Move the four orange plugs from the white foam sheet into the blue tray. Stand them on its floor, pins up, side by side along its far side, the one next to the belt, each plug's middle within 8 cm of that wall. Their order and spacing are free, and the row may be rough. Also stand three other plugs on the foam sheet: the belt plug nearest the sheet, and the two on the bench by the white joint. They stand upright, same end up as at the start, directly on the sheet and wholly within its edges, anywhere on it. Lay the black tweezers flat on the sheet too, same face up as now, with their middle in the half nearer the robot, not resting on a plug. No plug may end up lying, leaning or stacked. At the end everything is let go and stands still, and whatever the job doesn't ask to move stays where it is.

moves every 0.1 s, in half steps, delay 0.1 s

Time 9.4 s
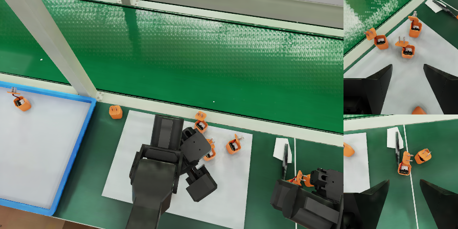C567 R581647259513592536594500466055 L517649285547583531556500417057

R504502500 L506500500
hold
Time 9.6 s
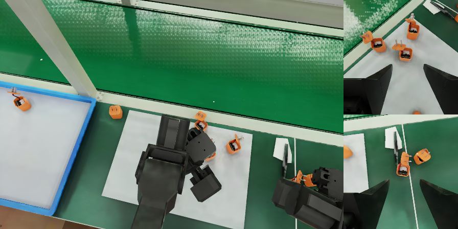C567 R582648260513592536594500465055 L519650285547583531555499416057

hold
hold
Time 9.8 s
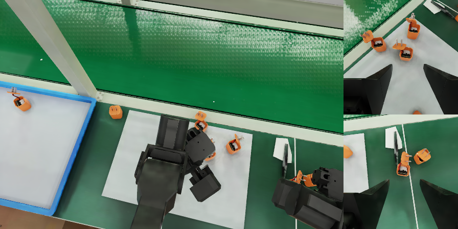C567 R582648260513592536594500465055 L519650285547583531555499417057

hold
R500516506500510500500 L508514506
R501532512500518500500 L517528511
R505558524500524500500 L531550521
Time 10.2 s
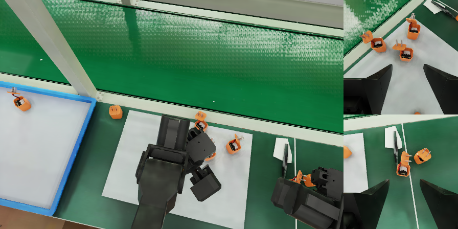C567 R582649260514592535593500463055 L520651285547583531555500416057

R509574530500524498500 L539562528500502500500
R509564526500514498500 L535556522
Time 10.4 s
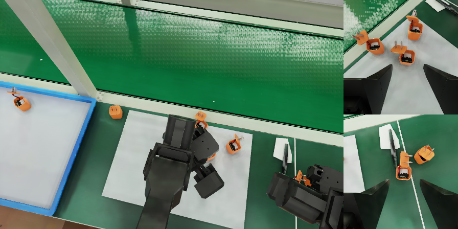C567 R582656263517592534589500455055 L523657288547583531555500416057

R509548518 L525542517
R507530512 L515524511
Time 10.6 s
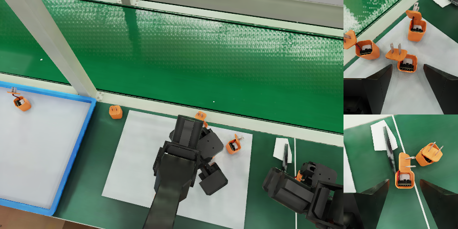C567 R583662265519592533587500451055 L526662289548583530554500416057

R504520508 L510516508
R502510504500500500466 L506508504500500500466
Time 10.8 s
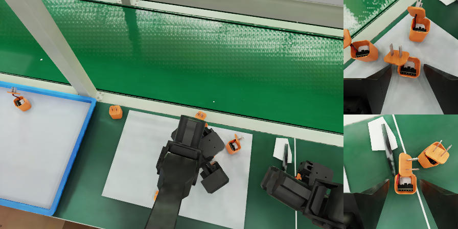C567 R584664266519592533587500451055 L527665290547583530554500416057

R502506502500500500466 L502504504500500498466
R500502500500500500479 L500502502500500500480
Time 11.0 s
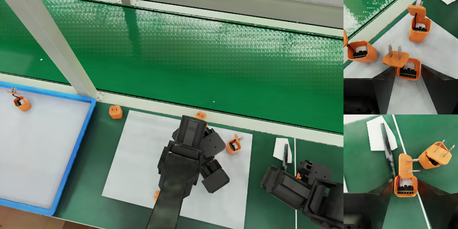C567 R584665266519592533587500451036 L528665291548583530554500416038

R500502500500500500492 L500502502500500500493
R500500500500500500492 L500500502502500500493
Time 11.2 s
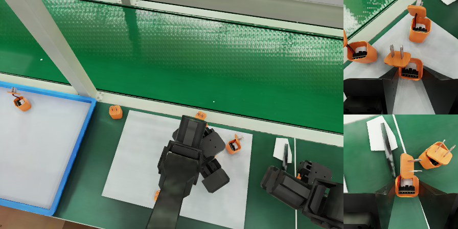C567 R584665266519592533587500451029 L528665291548583530554499416031

R502502500500500500492 L500498502502500500493
hold
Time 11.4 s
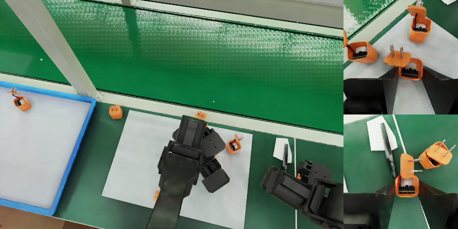C567 R584665266519592534587500451029 L528665291548582530554500416031

hold
hold
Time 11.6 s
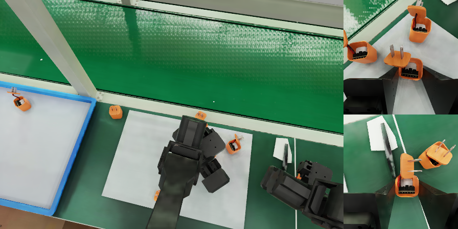C567 R584665266519592534587500451029 L528665291548582530554500416031

hold
R498494498 L492490496500498500470
R498488494 L486480493
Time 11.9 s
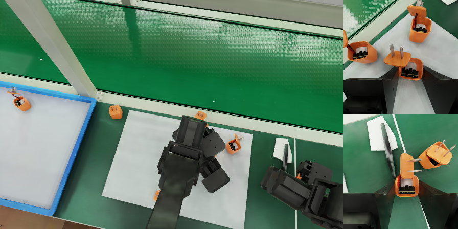C567 R584665266519592534587500451029 L528665291548582530554500416031

R488478491500498500490 L452472498500492500490
R479470489500494502490 L422470503500488500490
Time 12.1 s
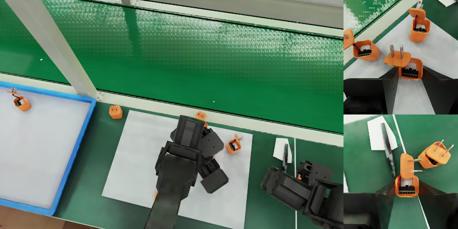C567 R584664266519592533587499451029 L525663290547582531555500417031

R459468488500488502490 L390468513500478500490
R441470487500484502490 L375472518500472500490
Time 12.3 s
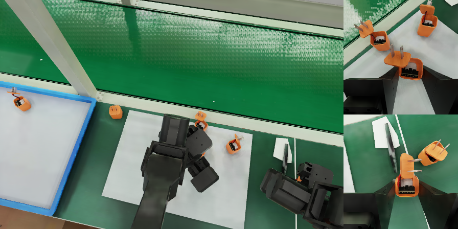C567 R581662264518592534589499454029 L516660291545582534560500420031

R421474484500476500490 L365478522500464500490
R413478484502468500490 L363480526500460500490
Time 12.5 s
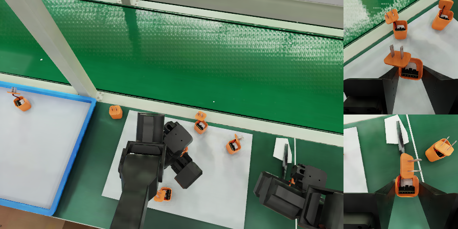C567 R575659263516592535591500459029 L503657293541582538569499427031

R407482486502462500490 L363482528500456500490
R407486488500460500490 L365482530500454500490
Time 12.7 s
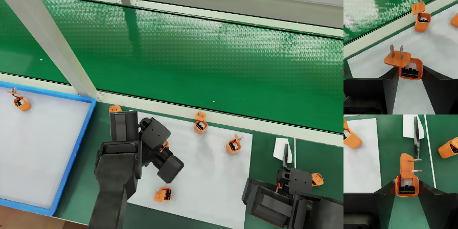C567 R566657261512592536596500470029 L490655296536582544578500437031

R405490490502456502490 L363486532500450500490
R405492488502454502490 L363488532500450500490
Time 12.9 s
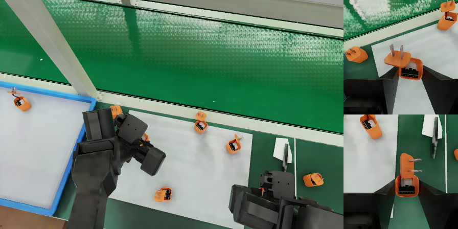C567 R557656260506592538599499484029 L476653299527582550587500451031

R405494488502454500490 L363490532500448498490
R405496490500454500490 L363492534500448498490
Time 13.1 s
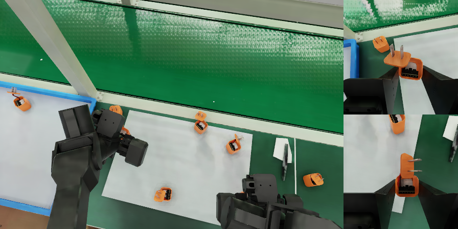C567 R548656259500592539600500501029 L463653302518583553595500468031

R406498492500456500490 L365496536500448498490
R406500492502458502490 L366496538500450500490
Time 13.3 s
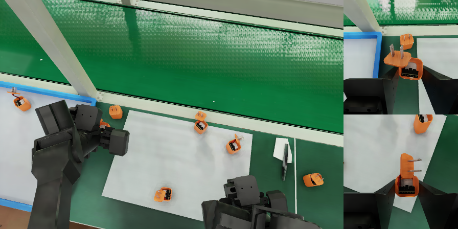C567 R539656258494592538599499517029 L449652306508583556599500486031

R406506494502462502490 L366500538500452500490
R406508496502464502490 L366502540502456500490
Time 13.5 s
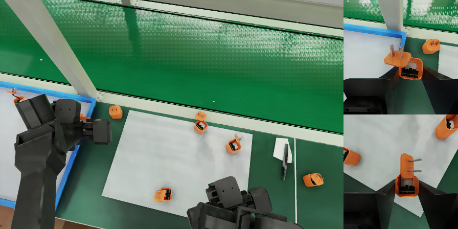C567 R529657257488592537595500531029 L436652309498583556600500503031

R420512498500472500490 L368512542500460498490
R432514499500480500490 L370516546500464498490
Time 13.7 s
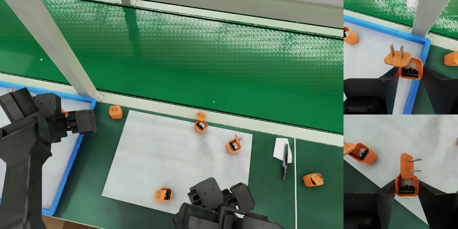C567 R520659257484592535591500542029 L422653314490582556598500518031

R452518502500486500490 L386524547500472500490
R466520506502490502490 L402530546502478502490
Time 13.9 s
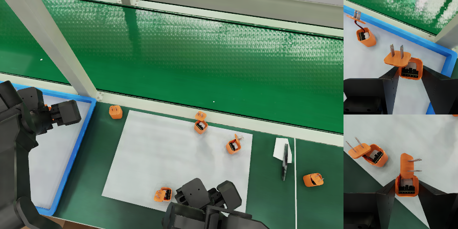C567 R515661257482592534588500547029 L410655318484583554595500530031

R480516507 L438534537500486500490
R486514507 L465532530500492500490
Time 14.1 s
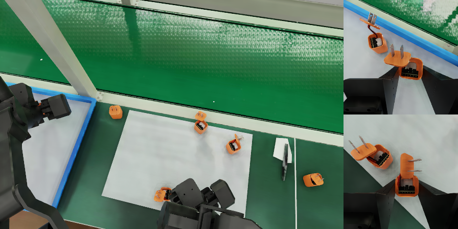C567 R512663257481592533587500550029 L401659323479582553593500536031

R494510504 L487524521
R496506504 L495518512
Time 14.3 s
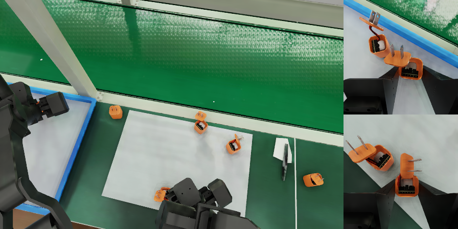C567 R511665258481592534587500550029 L399662325479583552593500538031

R498504502 L496510504
hold
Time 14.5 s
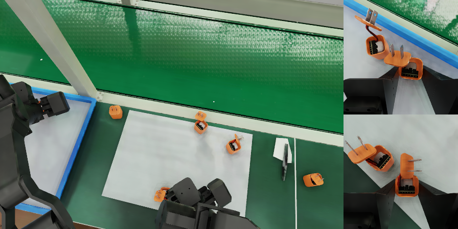C567 R511665258480592534587500550029 L398663326478582552593500538031

hold
hold
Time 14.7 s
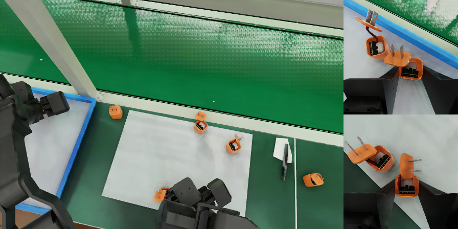C567 R511665258480592534587500550029 L398663326478582553593500538031

R498498502500500500522 L500500500500500498523
R498496500500500500522 L500498500500500498523
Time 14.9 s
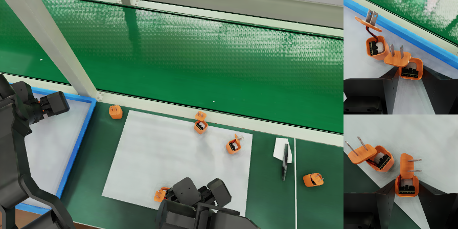C567 R511665258480592534587500550032 L398663326478582552593500538031

R500492498500500500516 L504488492500500500522
R504480496 L507478484
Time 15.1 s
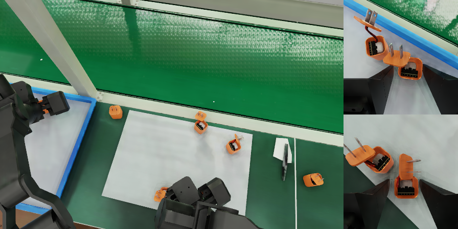C567 R511665259481592534587500550053 L398663326479583552593500538053

R508462492498504498500 L517452467500504500500
R510446492496506498500 L528432453500508500500
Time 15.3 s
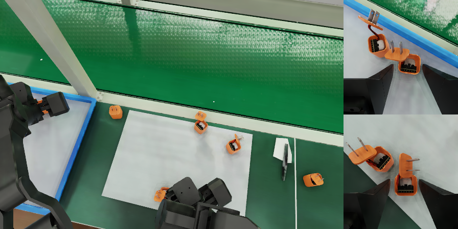C567 R511663258481592534587500550052 L399661324479583552593500538053

R526426495494512498500 L558426445502516502500
R540416496492516498500 L583432442504522502500
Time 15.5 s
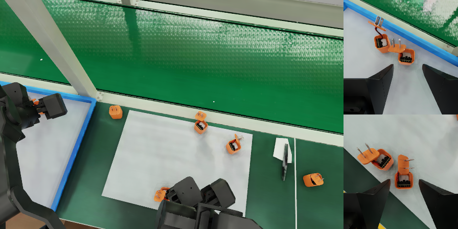C567 R512658257483593533588499548052 L402653319480582553594500535053

R560422507490522496500 L614450449504530502500
R575434515488524497500 L628460454506534502500
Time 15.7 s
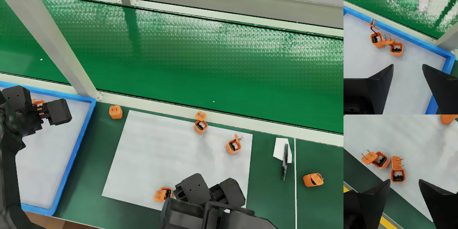C567 R517649257486594531591500542052 L412647313485582556596500527053

R591454524486528495490 L638476462506540502500
R597466528484532497490 L643486468506542500500
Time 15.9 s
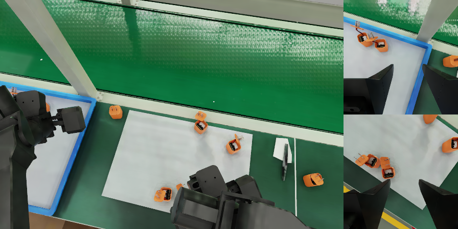C567 R525643260490595528594500534046 L425643309491580559599500515053

R602482531484534497493 L643496474506544500500
R604492535482536497494 L643500478508546500500
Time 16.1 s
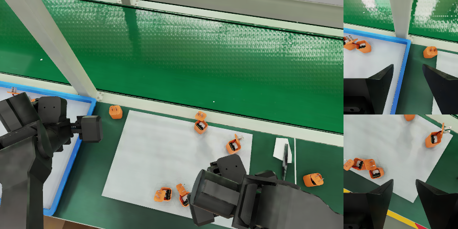C567 R534640263495597524597500522039 L439642306501579561600499500053

R604502537482536497492 L645506481508548500505
R604506537482534499500 L645508483508548500505
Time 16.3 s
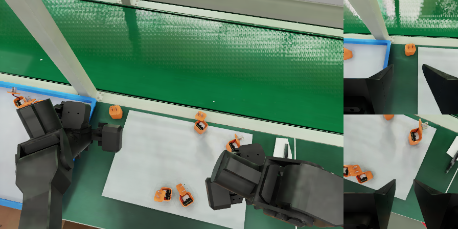C567 R545640267499598518600500510032 L453642304511577563599499484054

R600512536484532501495 L645514483506544498500
R600516536484532503500 L643516486506542498500
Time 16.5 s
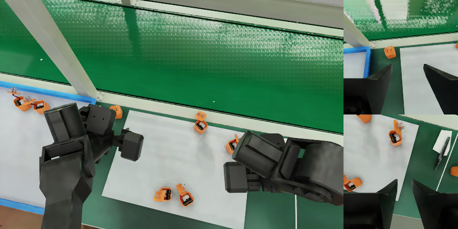C567 R555641271501599512600499498027 L468643302521576562595500468057

R598522538486528503500 L646518487506538498500
R600522538488526503500 L646518489506536496500
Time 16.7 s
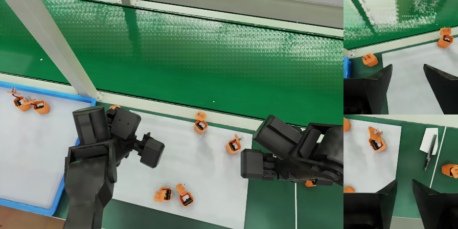C567 R565643275501600507599500486026 L482645301531574560589500455057

R586522532492518502500 L636520492504528496500
R575520527494514502500 L626520496504524496500
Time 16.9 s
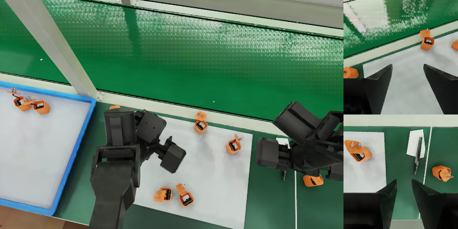C567 R574645279501600503597500477026 L496646300539572557583500444057

R551514518496506500500 L592516498502514498500
R535508510498504500500 L562514497500508500500
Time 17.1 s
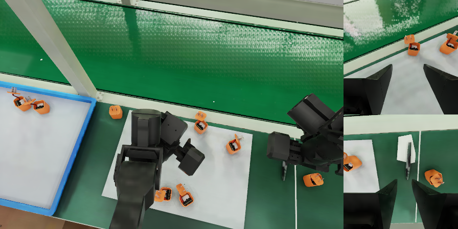C567 R581647281501600501596500473026 L508648300544571555579500438057

R514502503 L526506501
R504500500 L510502500
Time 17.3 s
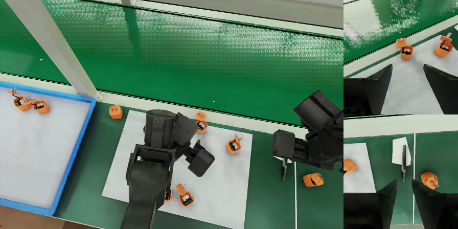C567 R584648282501600500596499472026 L513650300544571554577500437057

hold
hold
